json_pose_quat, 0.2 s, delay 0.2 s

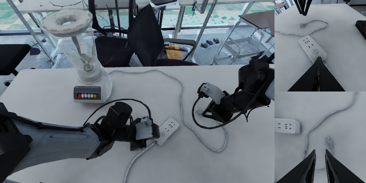R 329 -267 84, 20 27 -94, 79 -62 -1, 26. L 231 -67 43, 11 -85 -51, -99 -11 -3, 0. Camera 83 -23 536, 58 6 -81, 8 -100 -2
{"right": {"position": [0.329, -0.267, 0.084], "rotation": [0.080, -0.887, -0.429, -0.151], "gripper": 0.026}, "left": {"position": [0.231, -0.067, 0.043], "rotation": [0.321, 0.644, -0.583, 0.378], "gripper": 0.000}}

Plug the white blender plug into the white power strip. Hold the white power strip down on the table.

{"right": {"position": [0.351, -0.298, 0.045], "rotation": [0.268, -0.743, -0.460, -0.405], "gripper": 0.050}, "left": {"position": [0.231, -0.066, 0.041]}}
